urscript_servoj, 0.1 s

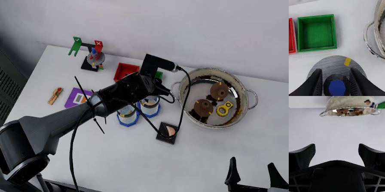R joints 2 -1 0 0 15 6, 192 -286 185, 98 6 -18, -6 100 2, 100. L joints -40 100 -84 26 46 -43, 395 43 198, 59 -10 -80, -19 -98 -2, 26. Camera 22 -10 796, 47 10 -88, 20 -98 0
servoj([0.0420, -0.0091, 0.0026, -0.0012, 0.2540, 0.1059]) # right
rq_move(0) # right
servoj([-0.6911, 1.7497, -1.4625, 0.4489, 0.8042, -0.7549]) # left
rq_move(188) # left

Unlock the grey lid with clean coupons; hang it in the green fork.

servoj([-0.6905, 1.7330, -1.4772, 0.4461, 0.8087, -0.7474]) # left
rq_move(193) # left
